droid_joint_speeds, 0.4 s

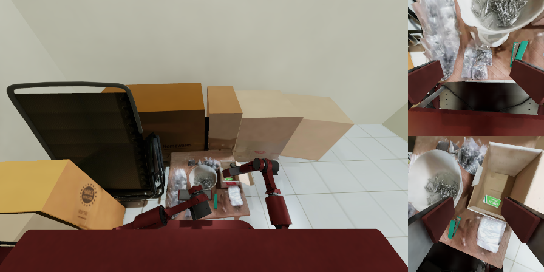R joints 118 -96 -89 -72 11 79 -16, 550 -162 156, 35 31 -89, 31 -93 -20, 63. L joints -96 -106 161 -85 16 101 -69, 403 47 152, 27 6 -96, 1 -100 -6, 92. Torso joints 270. Base. Camera 93 0 949, 71 0 -70, 0 -100 0

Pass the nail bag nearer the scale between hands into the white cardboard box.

[-0.25, 0.18, 0.05, -0.14, 0.76, -0.28, -0.68, 0.32, 0.00, 0.00, 0.00, 0.00, 0.00, 0.00, 0.00, 0.01, 0.000, 0.000, 0.000, 0.000]
